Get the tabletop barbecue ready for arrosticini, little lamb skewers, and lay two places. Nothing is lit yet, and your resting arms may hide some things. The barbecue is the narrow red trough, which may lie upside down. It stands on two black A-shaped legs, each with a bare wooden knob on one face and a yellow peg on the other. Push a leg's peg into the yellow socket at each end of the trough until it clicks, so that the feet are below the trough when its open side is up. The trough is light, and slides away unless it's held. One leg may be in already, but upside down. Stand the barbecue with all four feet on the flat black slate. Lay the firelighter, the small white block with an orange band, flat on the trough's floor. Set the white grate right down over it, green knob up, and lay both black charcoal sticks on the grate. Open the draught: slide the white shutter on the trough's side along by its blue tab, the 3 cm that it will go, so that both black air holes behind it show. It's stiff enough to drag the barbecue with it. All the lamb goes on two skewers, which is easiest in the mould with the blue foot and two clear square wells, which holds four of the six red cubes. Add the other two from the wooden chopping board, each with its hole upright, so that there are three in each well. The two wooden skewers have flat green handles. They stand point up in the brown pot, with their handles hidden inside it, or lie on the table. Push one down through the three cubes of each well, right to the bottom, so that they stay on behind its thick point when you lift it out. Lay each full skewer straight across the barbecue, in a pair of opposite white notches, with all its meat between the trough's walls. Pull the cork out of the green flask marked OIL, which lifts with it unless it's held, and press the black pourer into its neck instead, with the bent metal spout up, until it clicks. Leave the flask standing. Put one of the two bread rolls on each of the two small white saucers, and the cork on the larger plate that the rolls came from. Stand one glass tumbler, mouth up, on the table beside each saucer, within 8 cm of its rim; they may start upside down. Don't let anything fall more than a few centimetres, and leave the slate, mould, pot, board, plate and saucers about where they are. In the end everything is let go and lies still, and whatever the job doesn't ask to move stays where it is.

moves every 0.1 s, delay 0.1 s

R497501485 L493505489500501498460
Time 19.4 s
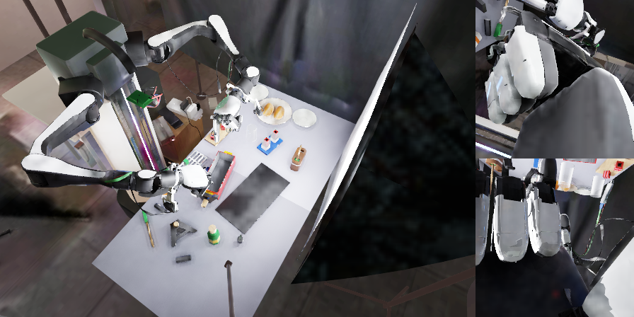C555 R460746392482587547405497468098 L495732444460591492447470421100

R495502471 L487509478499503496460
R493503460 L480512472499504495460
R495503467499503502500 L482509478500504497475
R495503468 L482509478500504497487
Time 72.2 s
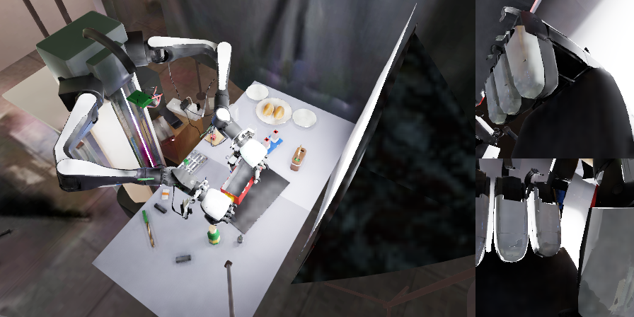C555 R486756372525588540414501552018 L511754410462574444586505449081

R496498493
R497498494
R499500496
R500501496 L502500502
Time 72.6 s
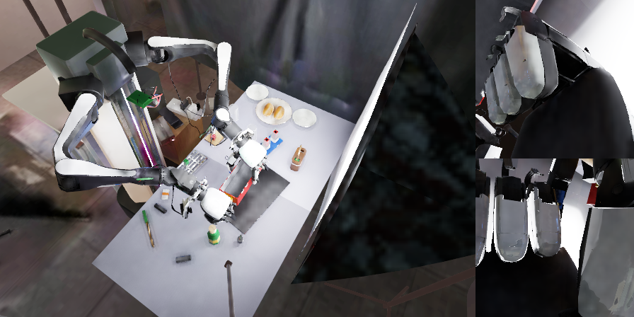C555 R486755373526587542414501551018 L510754410461573444585505448081

R500501496 L503500502
R500500497 L502500501
R500500497
R501501498
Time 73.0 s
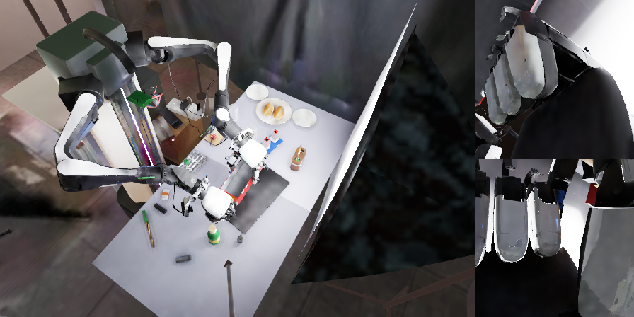C555 R487755374526587541414501552018 L511754410462573444586505448081

R500501498
R499500497
R499500496
R499500496
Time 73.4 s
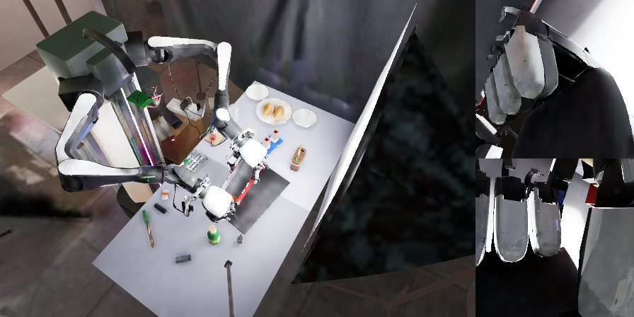C555 R487755374526588541414501552018 L511754410462574444586505449081

R498501496
R498500496
R498500496
R499500496
R499501497
R499501497
R499500497
R499500498
R499500498
hold
R501500502
R503500505
R505500507
R506500509
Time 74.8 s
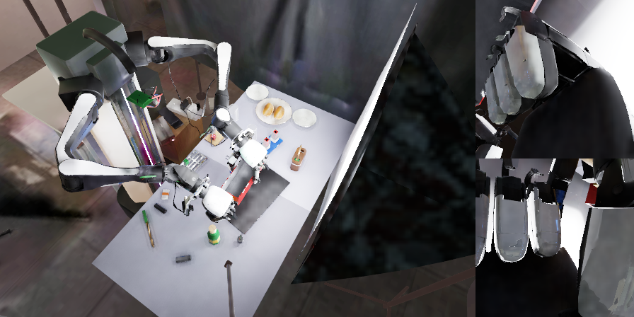C555 R487755374526588540415501553018 L511754410462574444586505449081

R505500509
R505500508
R504500508 L498499499
R503500506 L498499499
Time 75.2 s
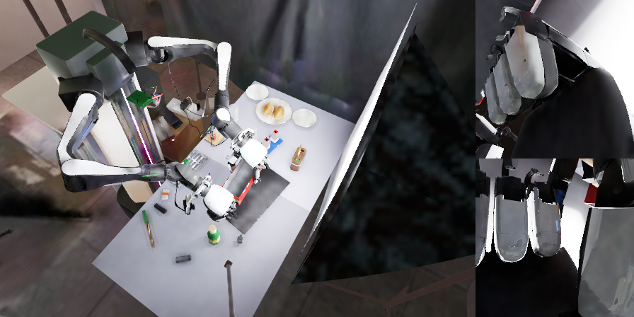C555 R488755375525589539415501553018 L511754410463574444586505449081

R502499505
R502499505
R500500502
R498500500
R497501498
R496501495
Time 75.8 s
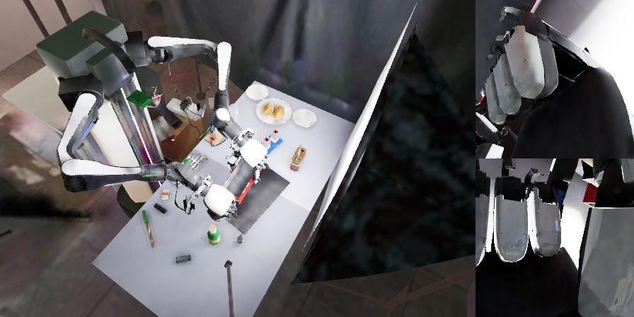C555 R488755375526588539415501552018 L511754410463574444586505449081

R495501493
R496500494
R498500496
R498500497
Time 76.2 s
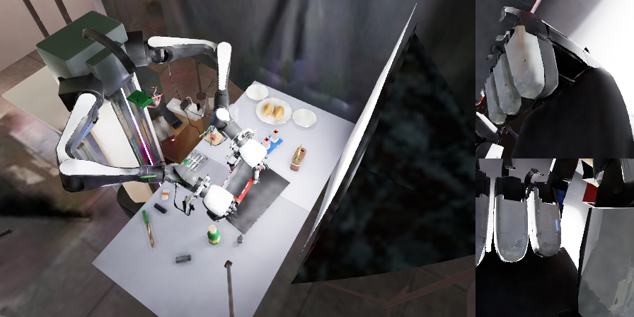C555 R488755375526588541414501551018 L511753410462573444586505449081

R498500497
R498500497
R499500497
R499500498
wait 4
R506507499499503500490 L512507498501504500490
R512512499499506500490 L521513497501506500490
R514514500499507500490 L522514496500507500490
R510510501499504500490 L516510499500503500490
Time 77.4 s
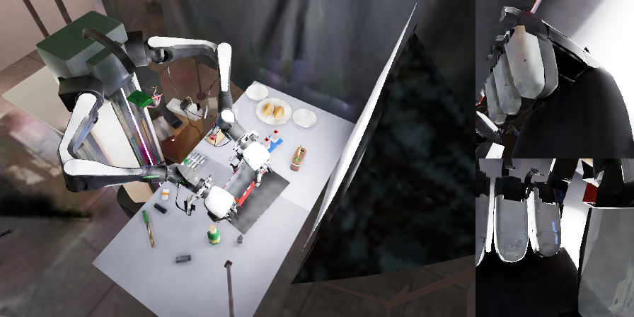C555 R490758375528587540417501556018 L515756408458573446582505443081

R508508501499503500490 L514508499501503500490
R508508501500504500490 L514507499501503499490
R508507500499504500490 L512507498500503500490
R507506500499503500490 L511507499500502500490
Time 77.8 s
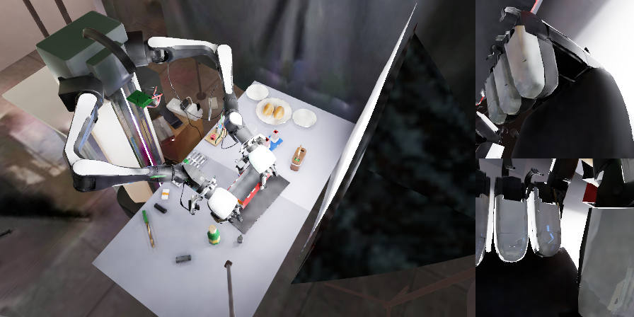C555 R493761375531587538421501561018 L519759408456574449579505439081

R506505500 L509505499500502500490
R505505500499502500490 L508505500500502500490
R505505500499503500490 L508505500
R505504500 L508505500501502500490
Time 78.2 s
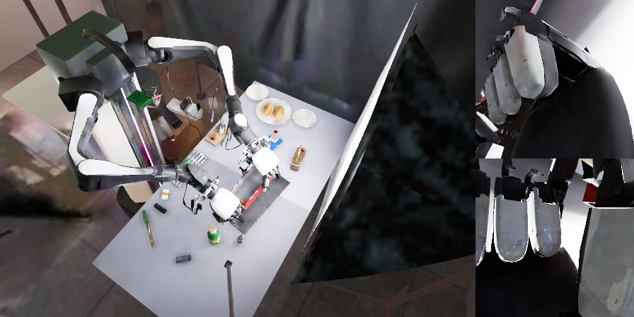C555 R495763375532587537423502563018 L522761407454573450577505436081

R504503499 L507504500
R503502499 L504502499
R502500498 L502501500
hold
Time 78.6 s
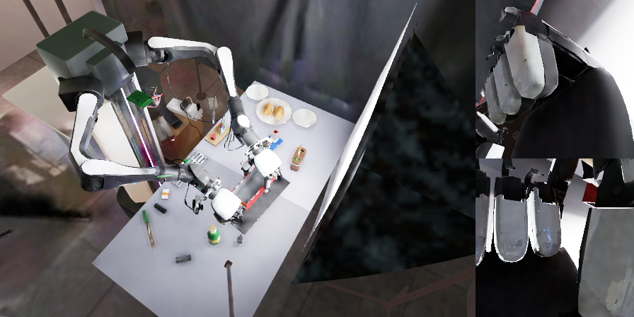C555 R495764375532588536423502564018 L524762406453574451576505435081

L502500502
L502500502
L502500501
hold
R500504499 L501504500
R500507499 L500507500
R500508500 L499509500499501500490
R499508500 L500509500
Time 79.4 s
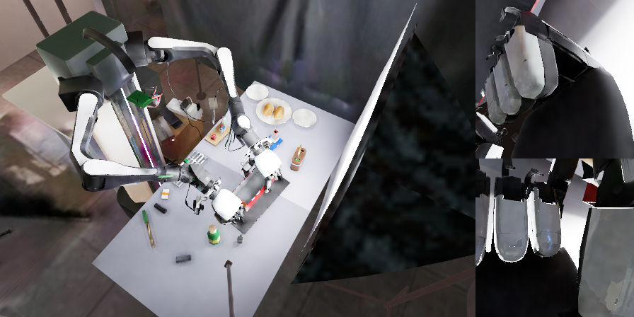C555 R496765375533588536423502564018 L524763407453573451576505435081

R500506500 L500507500
R500506500499500501490 L500506500
R500506499 L500507500
R500506500 L500507500
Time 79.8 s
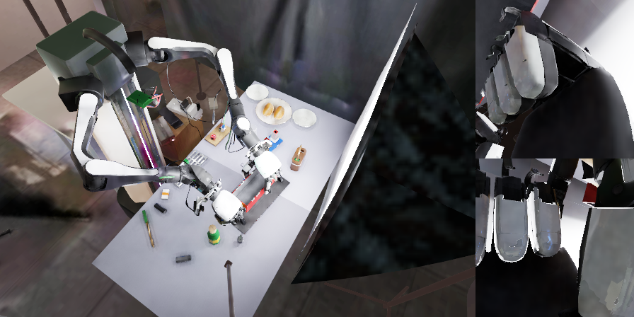C555 R496767375532588535424502564018 L524766406453573450576504435081

R499505500 L499505500
R498504501 L499503500
R498504501 L499502500
R498504502 L499502500
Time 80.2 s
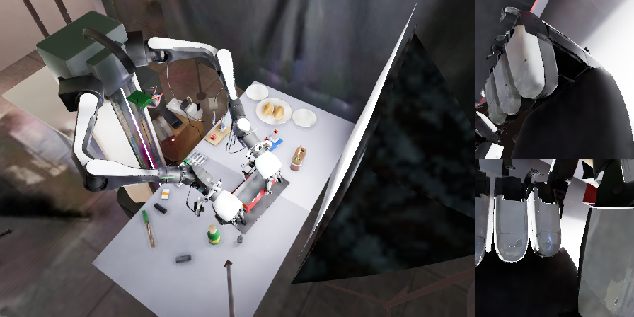C555 R496768375533588534424503564018 L524766406453572449576504435081

R498504502 L499502500
R498504501 L499502500
R499503501
R499503501
R499503502
R499503502
R498503501
R498503501
R499503501
R499503501
R498503501
R498503502 L500501501500500501521
R499503502 L500501501500500501521
R498503501 L500501501500500500517
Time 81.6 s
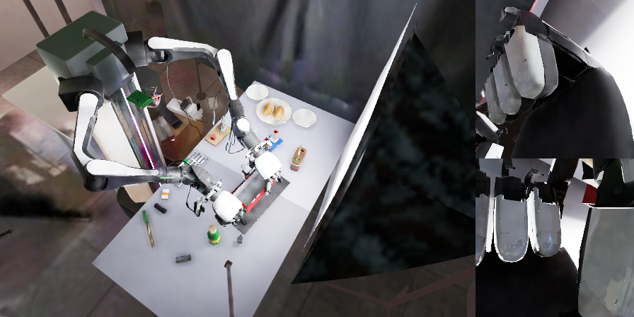C555 R496768375533588534424503565018 L524767406453573450576504435083

R498503502 L500498499499499501511
R499502502 L501497499499499500508
R499502502 L501497499499500500506
R499502502 L501498499500500500505
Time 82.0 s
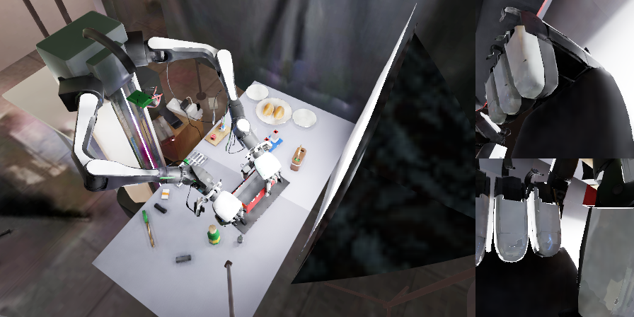C555 R496768374533588534424504565018 L524767406453573450575504435092

R499502502
R499502502
R499502502
R499502502
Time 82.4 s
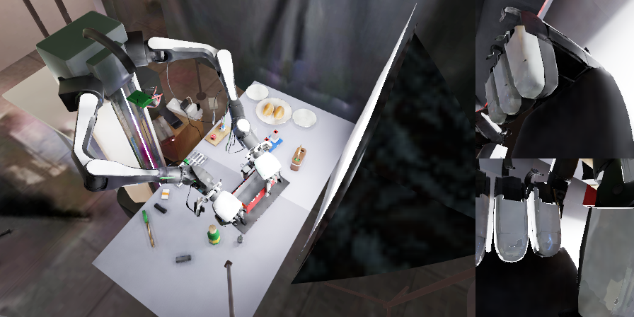C555 R496768374533588534424504565018 L524767406453573451575505434092

R499502502 L499484498
R499502502 L498469496
R499502502 L496467493498503499500
R499502501 L496474494498508497500
R499502501 L497486499500513494500
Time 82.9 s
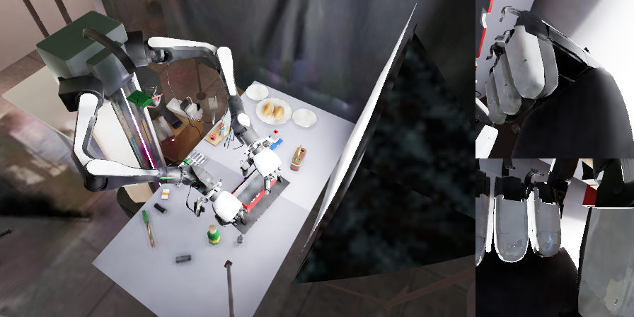C555 R496768374533588534424504565018 L523757404453574453572502431092

R499502502 L498492502500515493500
R499502502 L499497504501515492500
R499502502 L499500505501516491500
R499502502 L498501504500516490500
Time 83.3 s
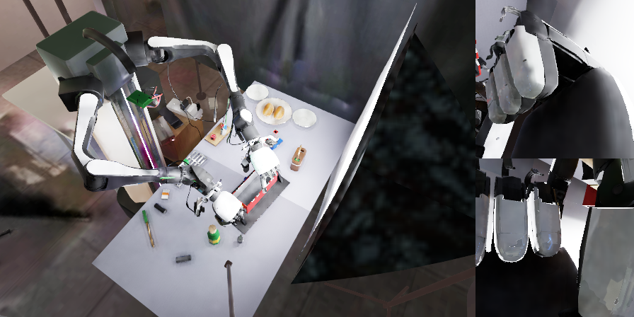C555 R496768374533588534424504565018 L523754404454581464557496418092

R499502502 L498501504500516490500
R499502502 L499502506500516489500
R499502502 L498501506500516491500
R499502502 L498502507500516489500
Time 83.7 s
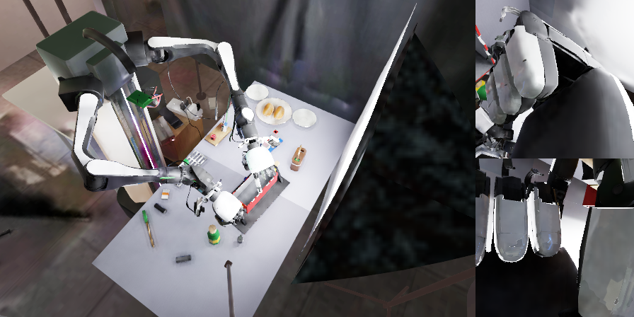C555 R496768374533588534424504565018 L522754406458587474536489407092

R499502502 L498501507500516488500
R499502502 L496501507499515489500
R499502502 L495501507498515490500
R499502502 L494501508498514490500
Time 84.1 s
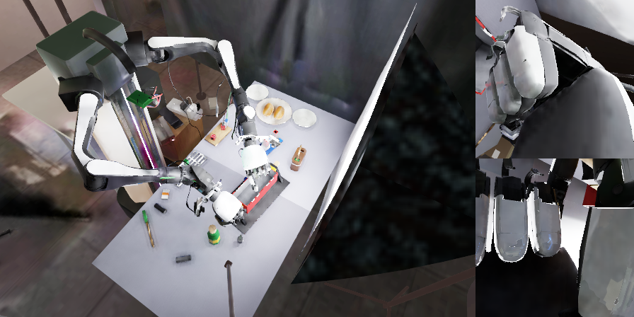C555 R496768374533588534424504565018 L521755408470594482512485402092

R499502502 L495501508498514489500
R499502502 L494501509498514489500
R499502501 L494502509498514488500
R499502502 L493502511497514488500
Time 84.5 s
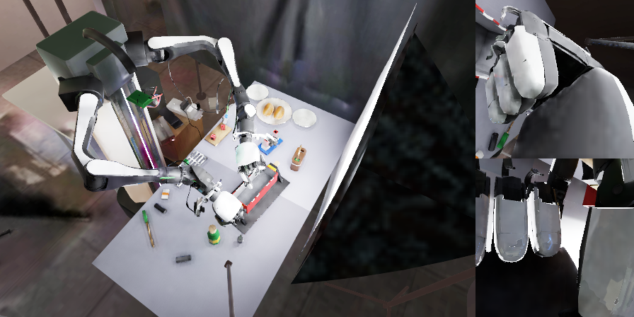C555 R496768374533588534424504565018 L520755410483597484489482402092

R499502502 L493502512497513488500
R499502502 L491502512498512488500
R499502502 L489502513498512487500
R499502502 L487503512497512486500
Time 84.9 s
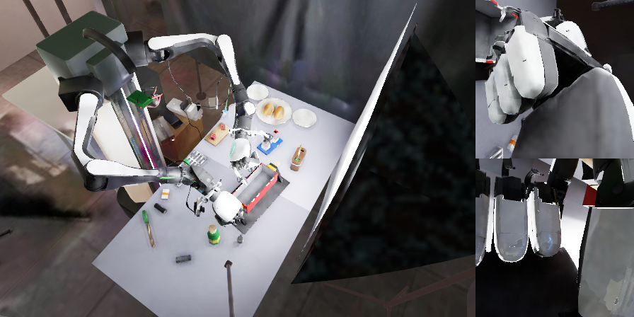C555 R496768374533588534424504565018 L517755414500598482468483407092

R499502502 L487506512497511486500
R499501502 L488508509498510486500
R499502502 L489510507498510486500
R499502502 L491511503498509487500
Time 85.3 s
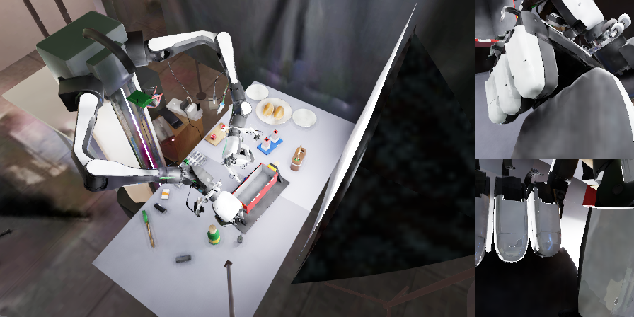C555 R496768374533588534424504565018 L513757417519595476450489414092

R499502502 L492512500499508490500
R499502502 L494510498499506492500
R499502502 L495506498499504495500
R499502502 L497506499499503495500
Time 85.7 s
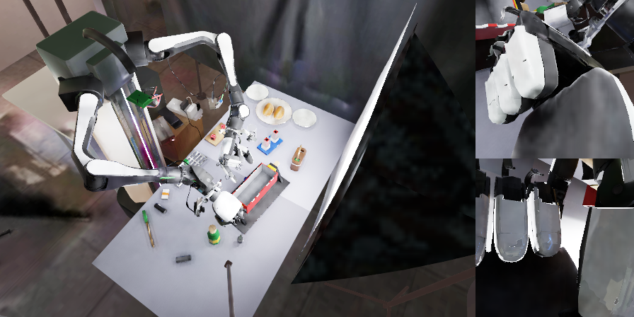C555 R496768374533588534424504565018 L510760418530591472440495420092

R499502502 L499507498499504493500
R499502502 L498509499499505493500
R499502502 L497509498499505493500
R499502502 L497506499499503496500
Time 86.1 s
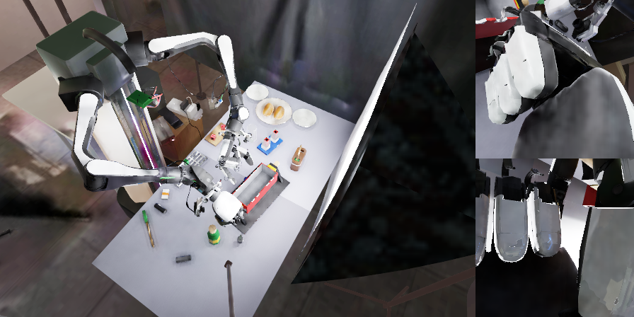C555 R496768374533588534424504565018 L510762417537587468436499423092

R499502502 L499503499
R499501502
R499502502
R499502502
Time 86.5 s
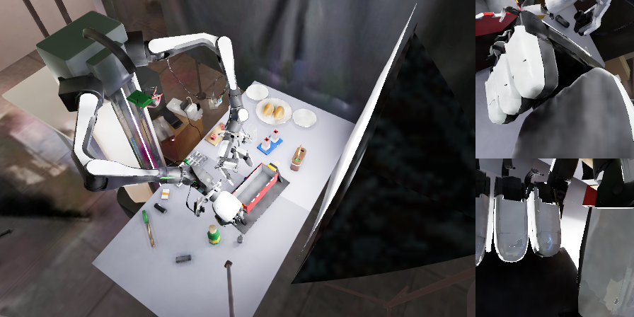C555 R496768374533588534424504565018 L509763417539586467434501425092

R499502502
R499502502
R499502502
R499502502
R499502502
R499502502
R499502502
R499502502
R499502502 L500500500500500500460
R499502502 L500500500500500500460
R499502502 L500500500500500500460
R499502502 L500500500500500500471
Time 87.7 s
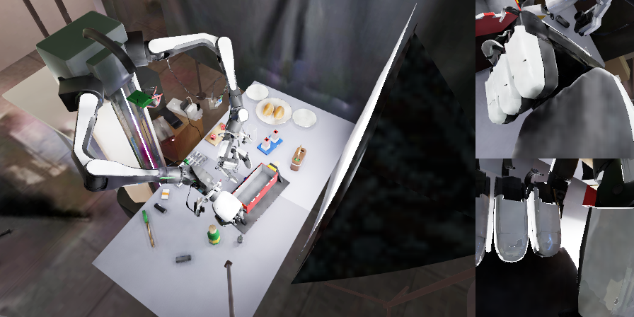C555 R496768374533588534424504565018 L509763417539586467434501425061

R499502502 L500500500500500500484
R499502502 L500500500500500500495
R499501502
R499502502
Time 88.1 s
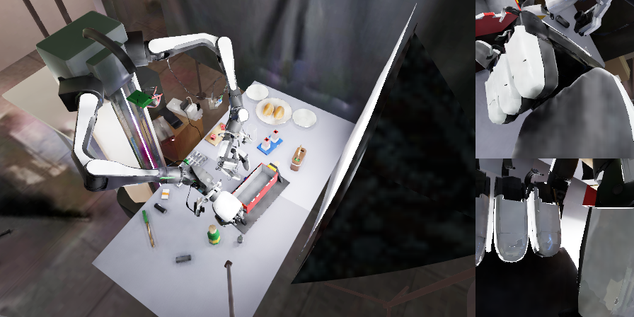C555 R496768374533588534424504565018 L509763417539586467434501425039

R499502502
R499502502 L503507497
R499501502 L506514494499499499500
R499501502 L507519493499498499500
R499502502 L506521492
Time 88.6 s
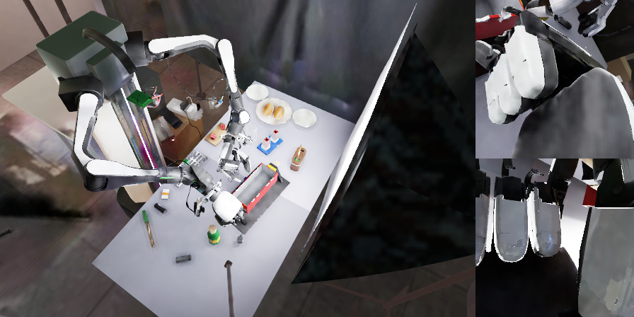C555 R496768374533588534424504565018 L511766415540585466435500424039

R499502502 L503516491499499500500
R499501502 L500512490
R499501502 L493506489
R499502502 L489501487
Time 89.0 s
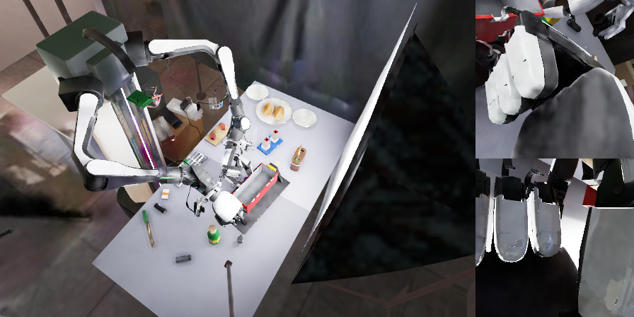C555 R496768374533588534424504565018 L513772413541585466436500423039

R499502502 L489499487
R499501501 L490498488
L489498488
R499501502 L487498486
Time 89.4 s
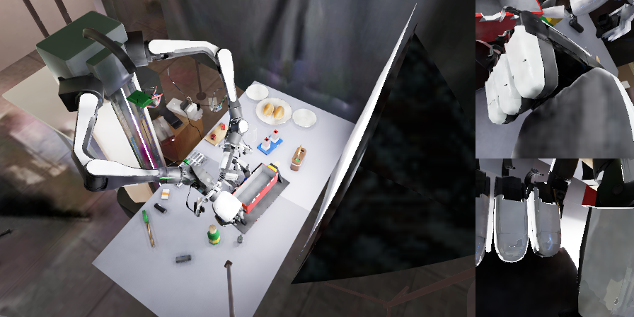C555 R496768374533588534424504565018 L511773410542585468437502422039

R499501502 L486498485
R499501501 L486498485
R500501501 L487498486
L487498486
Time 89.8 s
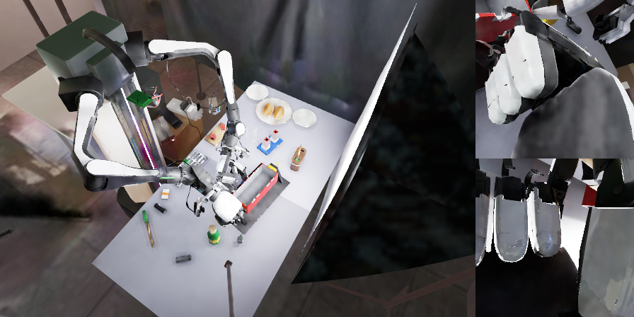C555 R496768374533588534424504565018 L508773406542585468437502422039

L490498490
R500501502 L492498493
L491498494
L492498494
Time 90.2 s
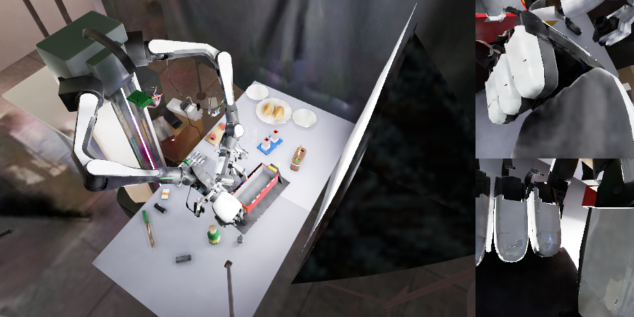C555 R496768374533588534424503565018 L507773404543585468438502422039

L496499499
L499500503
L501500505499501500500
L503500507
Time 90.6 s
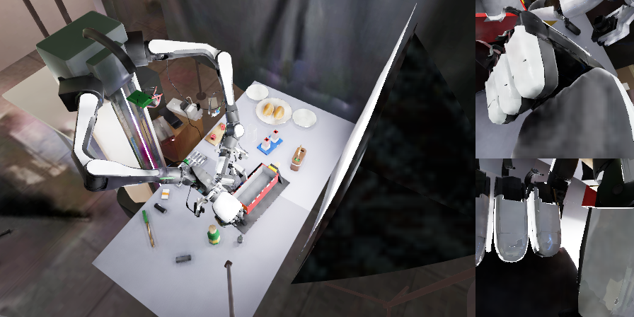C555 R496768374533588534424503565018 L507772404542585468437501422039

L506500508
L508500509
L510501510
L511501510
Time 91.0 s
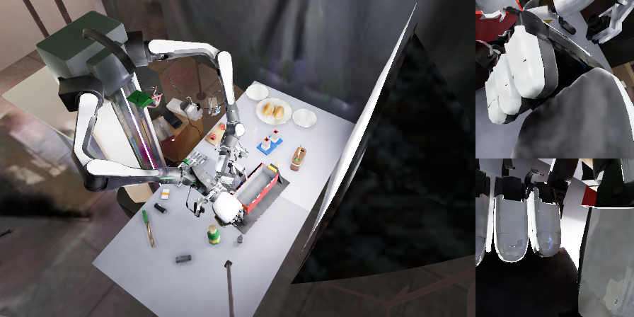C555 R496768374533588534424503565018 L507771405541584465436499423039

L511501510
L510501509
L509502507
L508502506
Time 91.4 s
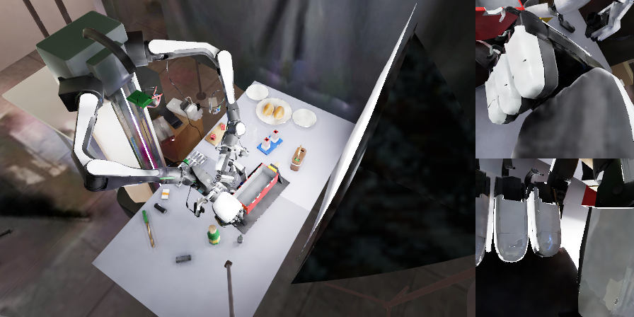C555 R496768374533588534424503565018 L507771406540584464435499424039

L507501505
L507501505
L507501505
L506501504
L504501503
hold
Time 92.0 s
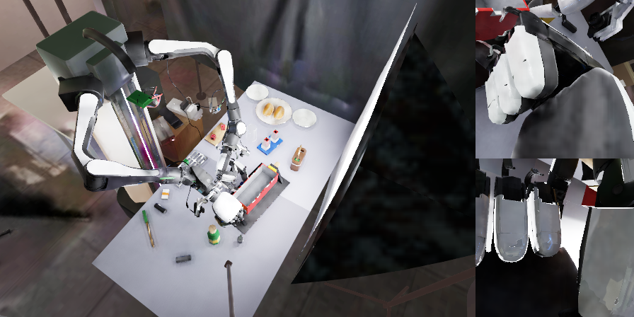C555 R496768374533588534424503565018 L508772407541584465435499424039

hold
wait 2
R500500501500500500527 L500500500500500500506
R500500501501500500527 L500500500500500500506
R500501502501500500519
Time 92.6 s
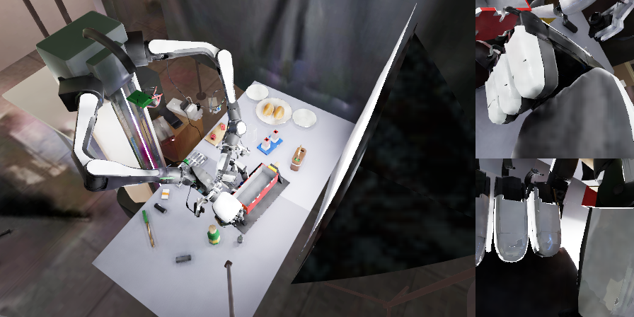C555 R496769374532588535424502565022 L508772407541584465436500423039

R504493497498500498513
R505491494498501498509
R503494495499501498506
R501497497499501499505
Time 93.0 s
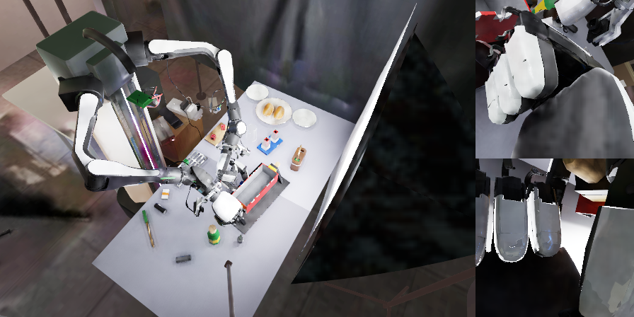C555 R495770376531588535424501564033 L508772407541584465436500423039

R500499498500500500505
R500499499500500500505
R500499499500500500505
R500499500500500500505
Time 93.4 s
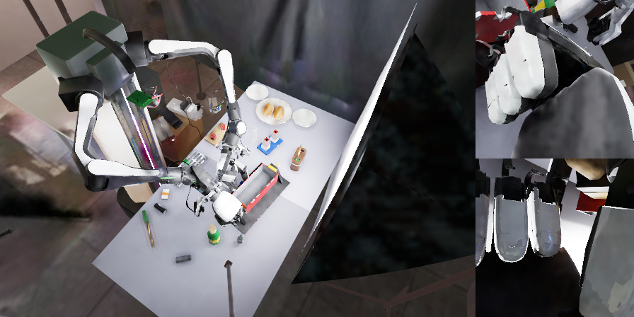C555 R496770376531588535423502564034 L508772407541584465436500423039

R495486494500500500505 L493487504
R491473489500500500505 L486474507
R489468488497497497505 L478472512501498502500
R488470489495493496505 L471473513501496505500
